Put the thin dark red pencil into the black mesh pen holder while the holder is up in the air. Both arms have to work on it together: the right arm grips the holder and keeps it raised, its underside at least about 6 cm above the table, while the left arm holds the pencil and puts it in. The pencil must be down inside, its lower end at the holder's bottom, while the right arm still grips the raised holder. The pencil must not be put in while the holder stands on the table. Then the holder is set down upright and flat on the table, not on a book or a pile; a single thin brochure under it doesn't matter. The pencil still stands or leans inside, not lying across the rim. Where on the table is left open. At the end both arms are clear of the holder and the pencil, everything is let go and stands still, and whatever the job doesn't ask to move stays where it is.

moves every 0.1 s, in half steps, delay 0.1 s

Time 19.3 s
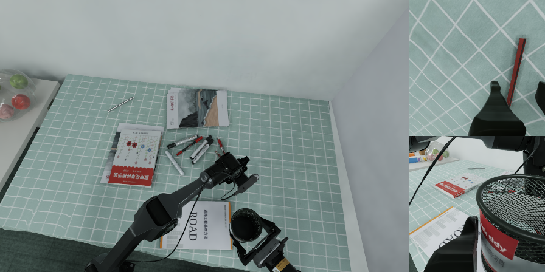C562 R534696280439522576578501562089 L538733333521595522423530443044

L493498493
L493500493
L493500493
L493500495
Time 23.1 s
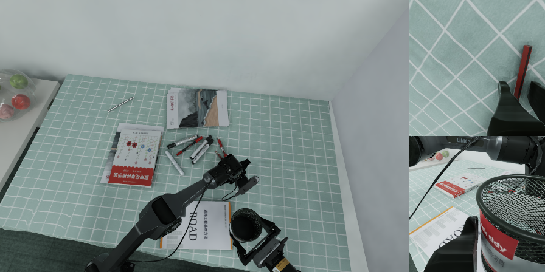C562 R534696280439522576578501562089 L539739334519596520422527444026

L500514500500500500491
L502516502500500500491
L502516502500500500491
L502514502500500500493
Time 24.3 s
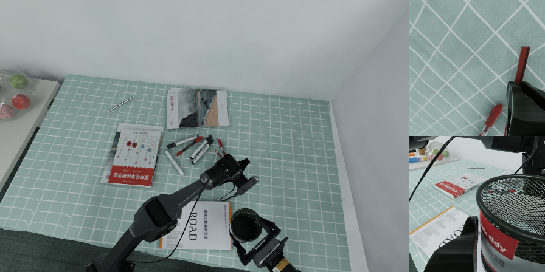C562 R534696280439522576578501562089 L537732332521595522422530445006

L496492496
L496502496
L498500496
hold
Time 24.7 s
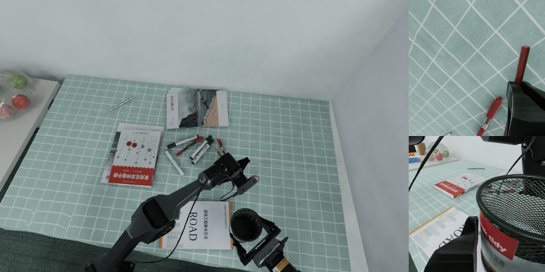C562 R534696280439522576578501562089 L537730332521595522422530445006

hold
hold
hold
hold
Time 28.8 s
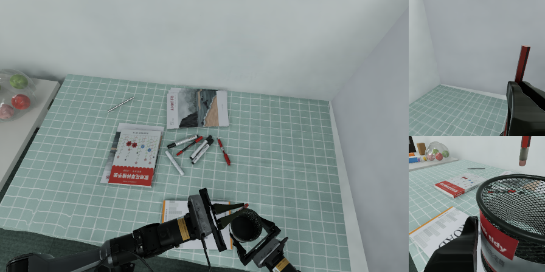C562 R534696280439522576578501562089 L529650282595497532532507405006

L494488483492504487500
L494488485495504489500
L494488485495504489500
L496490484495504489500
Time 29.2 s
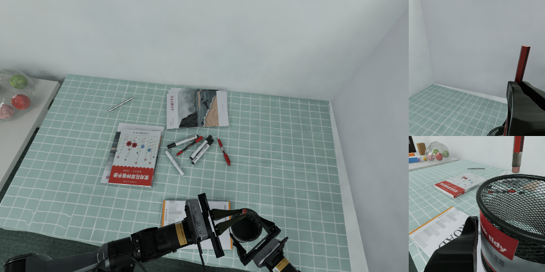C562 R534696280439522576578501562089 L528650279596496529529502404006

L497488490497502488500
L498488496499500490500
L498486500499500492500
L498486502499500492500
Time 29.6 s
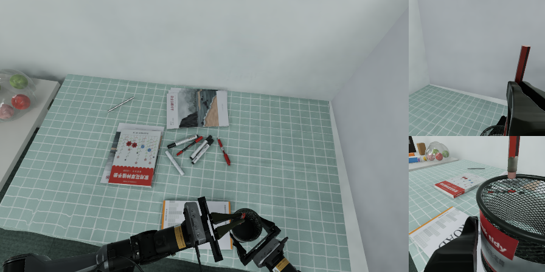C562 R534696280439522576578501562089 L527650277596494528528500404006

L498486502499498492500
L498486502499498494500
L498490502
L500494502
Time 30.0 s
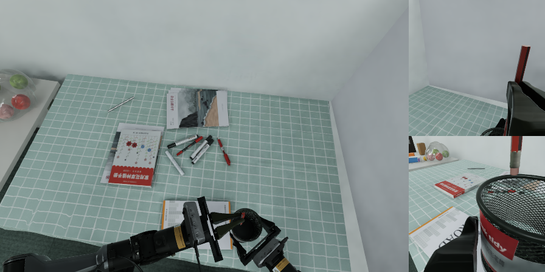C562 R534696280439522576578501562089 L527649277596493528528499404006

L500494502
L500496502
hold
hold
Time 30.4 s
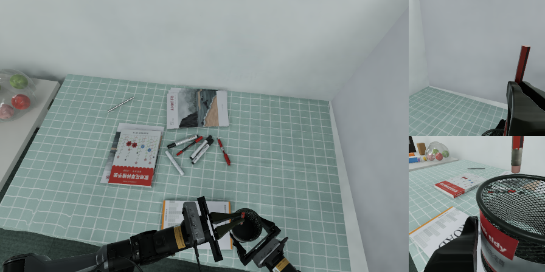C562 R534696280439522576578501562089 L527649277596492528528499404006

L502522502502500498500
L506548503
L511576505502498498500
L515598506
L515592506
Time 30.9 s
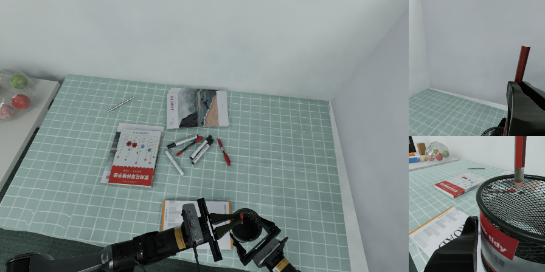C562 R534696280439522576578501562089 L528656278595488529529499404006

L513590507500500500500
L513592507
L511572505
L508556501498502504500
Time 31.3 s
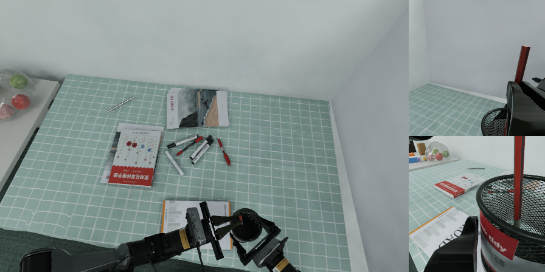C562 R534696280439522576578501562089 L529668279595487530530499405006

L506546501497502508500
L506538499497502508500
L504532500497502506500
L504524498499502506522
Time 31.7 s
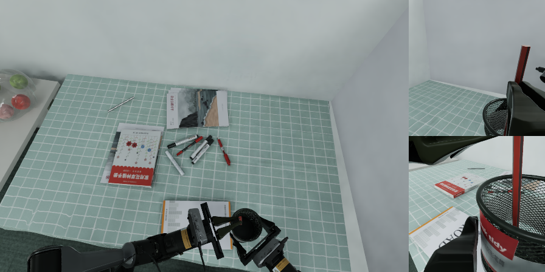C562 R534696280439522576578501562089 L530672279595488530530499405006

L504522498498502504522
L504522498498502504512
L504522498
L502518498
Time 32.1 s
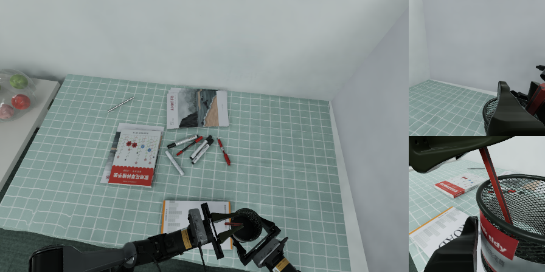C562 R534696280439522576578501562089 L530674279595489529530499404027

L502510500
L483494494500500500512
L464480488502500496512
L431458480505500487525
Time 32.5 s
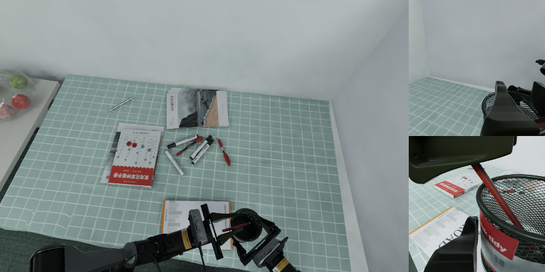C562 R534696280439522576578501562089 L529675279595490529529499404035

L411438476506498481520
L399428478507496477526
L395422482509494473518
L392424490509492471525
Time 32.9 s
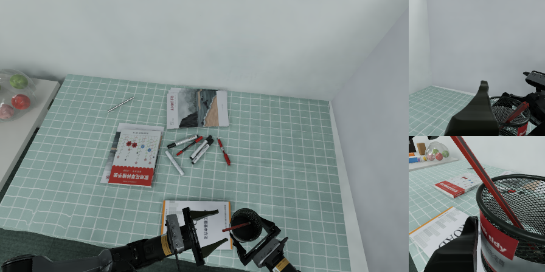C562 R534696280439522576578501562089 L515666275594480529530500404069

L391424497511488471517
L404434503509488473517
L418444503509488477510
L450466502506492485505
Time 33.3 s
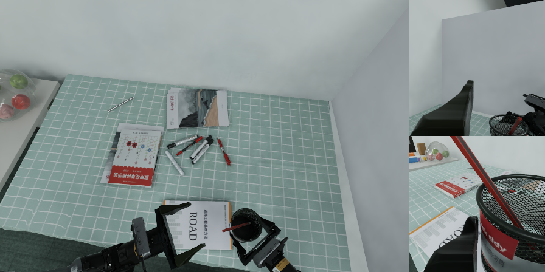C562 R534696280439522576578501562089 L499654275587464533535499406096

L476482499503496494500
L490490499
L494494499
L494496499
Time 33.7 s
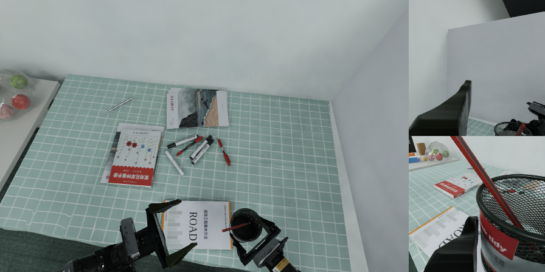C562 R534696280439522576578501562089 L494652275585460535538499407099

L496496500
hold
hold
hold
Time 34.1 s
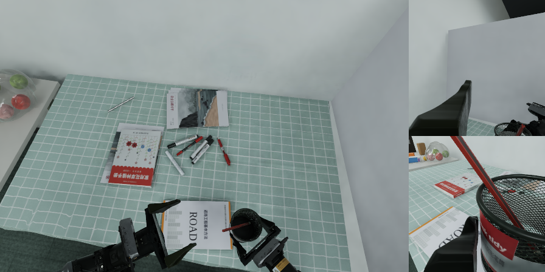C562 R534696280439522576578501562089 L494651275585460535538499407099

hold
hold
R494504515498502496490
R487506530495504493490
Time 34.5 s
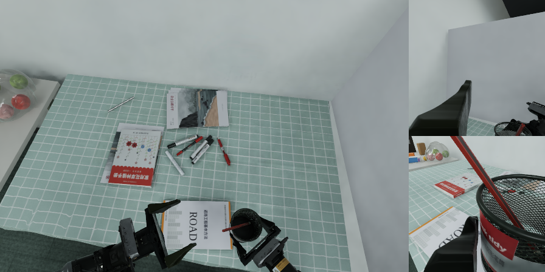C562 R533697280439523576578501562089 L494651275585460535538499407099

R476506551495506491490
R470502570497510492490
R472500568497510494490
R472500570500508496490
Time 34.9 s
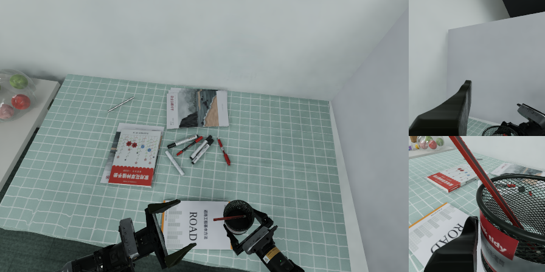C562 R528700289444532576580497560089 L494651275585460535538499407099

R470508574500508496490
R469508576502508498490
R467508578504508500490
R467510578504506502490
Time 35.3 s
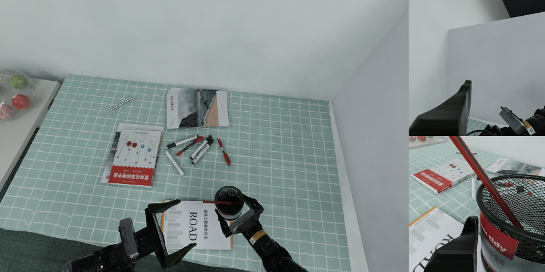C562 R523703301448536578582495557089 L494651275585460535538499407099

R469510576506506503490
R469514576507504505490
R469516576509504505490
R470518574509504507490
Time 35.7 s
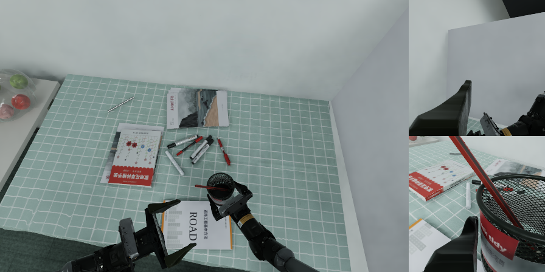C562 R517707312450535579583494555089 L494651275585460535538499407099

R470526570509502509490
R472532568509500511490
R473534566509498511490
R478544553510496513490
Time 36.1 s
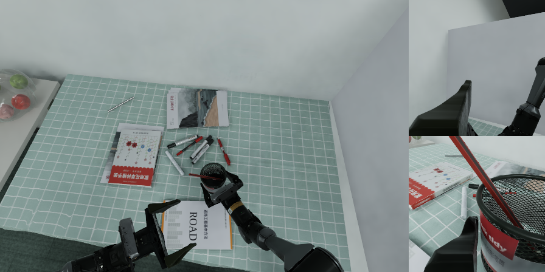C562 R512714324450531581584495554089 L494651275585460535538499407099

R483554542508494515490
R489540525506496513490
R496530515503496512490
R499524508503498508490
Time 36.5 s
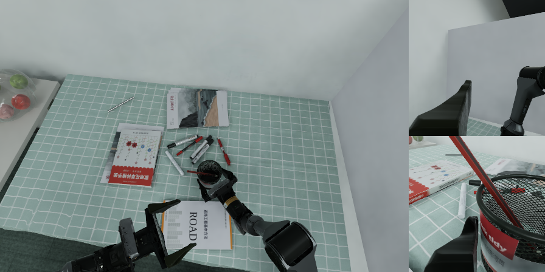C562 R509726330446527580583498556089 L494651275585460535538499407099

R503520506503500506490
R502516504
R504510502
R504508500
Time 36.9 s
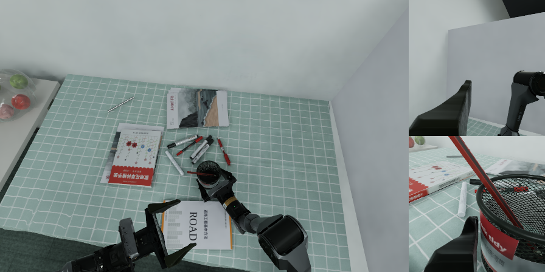C562 R508728331445524580583499556089 L494651275585460535538499407099

R506508499498500500514
R506508499498500500512
R506508499498500500509
R506502499
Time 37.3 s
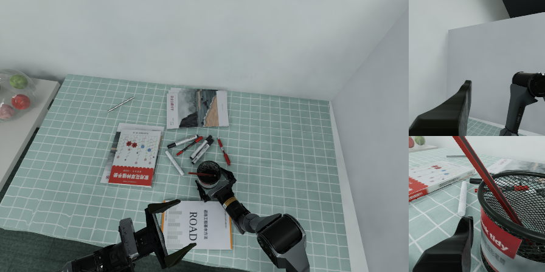C562 R508729331445524580583499556099 L494651275585460535538499407099

R504500500
hold
R516492478
R531486456
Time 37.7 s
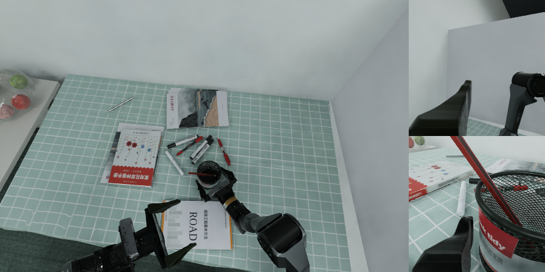C562 R509729330445524580583500556099 L494651275585460535538499407099

R539470441
R541456437
R541450437
R529462456
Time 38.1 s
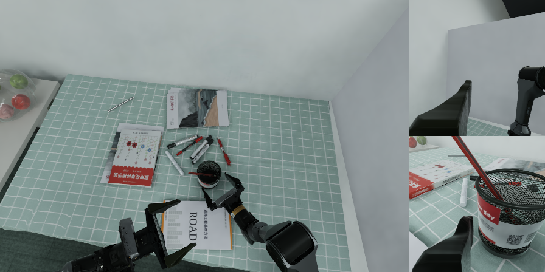C562 R515725321445525580583500556099 L494651275585460535538499407099

R536450445
R546434428
R549434422
R548448428
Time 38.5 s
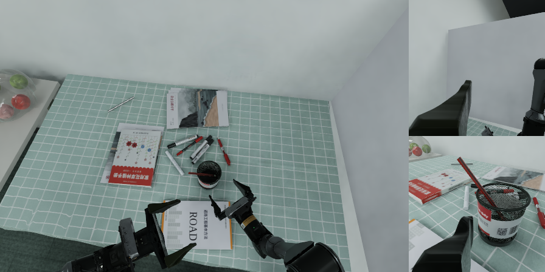C562 R522714311445521581583500556099 L494651275585460535538499407099

R529476456
R516496478494500497500
R505506491
R504506496
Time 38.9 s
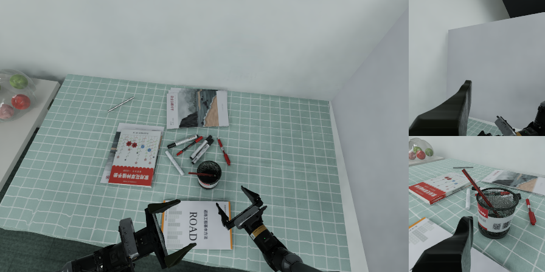C562 R526708305445521581582500557099 L494651275585460535538499407099

R502506496
R502506496
R502506498
R502504498
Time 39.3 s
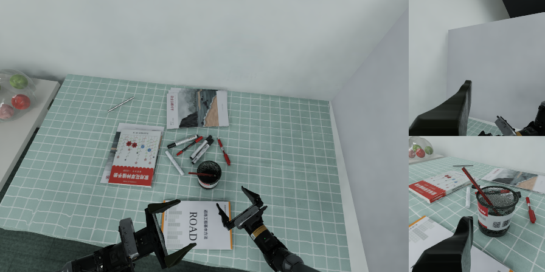C562 R527708304445523580583500556099 L494651275585460535538499407099

hold
hold
hold
hold
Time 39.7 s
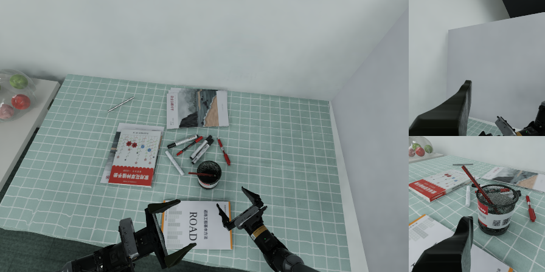C562 R527709304445524580583500556099 L494651275585460535538499407099

hold
hold
hold
hold
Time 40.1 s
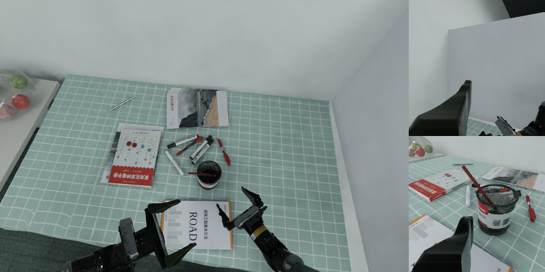C562 R527709304445524580583500557099 L494651275585460535538499407099

hold
hold
hold
hold
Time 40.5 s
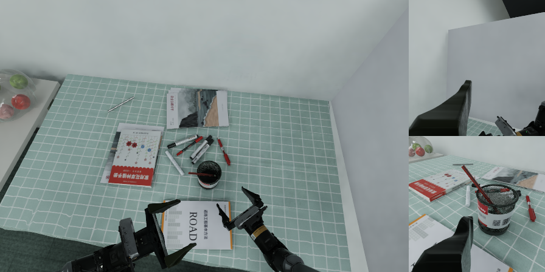C562 R527709304445524580583500556099 L494651275585460535538499407099

hold
hold
hold
hold
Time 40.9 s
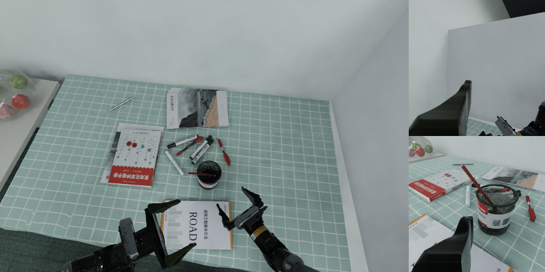C562 R527709304445524580583500556099 L494651275585460535538499407099

done
